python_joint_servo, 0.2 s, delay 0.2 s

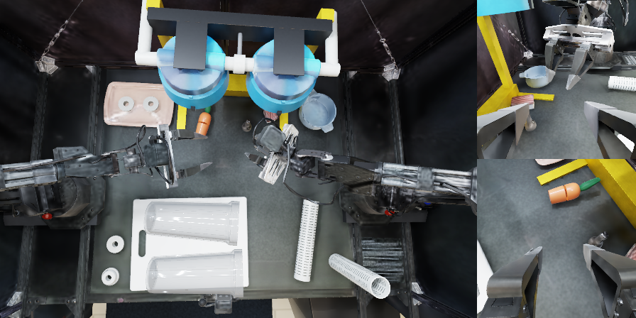R joints -12 -12 42 -37 18 47, 127 -75 165, 33 64 -69, 89 -46 0, 46. L joints 17 -11 55 11 -31 -3, 106 49 211, 19 -95 -24, -98 -17 -9, 61. Camera -7 0 856, 14 -5 -99, -1 -100 5
right.servo_j([-0.214, -0.205, 0.727, -0.653, 0.312, 0.823])
right.gripper.move(0.046)
left.servo_j([0.292, -0.192, 0.953, 0.193, -0.541, -0.046])
left.gripper.move(0.061)

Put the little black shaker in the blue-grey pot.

right.servo_j([-0.225, -0.073, 0.715, -0.799, 0.365, 1.094])
right.gripper.move(0.045)
